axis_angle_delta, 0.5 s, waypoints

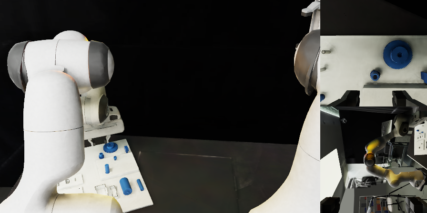R 402 -311 615, -40 91 -10, 4 -10 -99, 78. L 563 308 93, 0 1 -100, 37 -93 -1, 38. Camera -387 31 880, 84 3 -54, 4 -100 0

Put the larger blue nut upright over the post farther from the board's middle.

right rotation: -0.20 -0.12 0.97 0.1
left position: 0.3 0.2 -6.1; gripper: 4.4
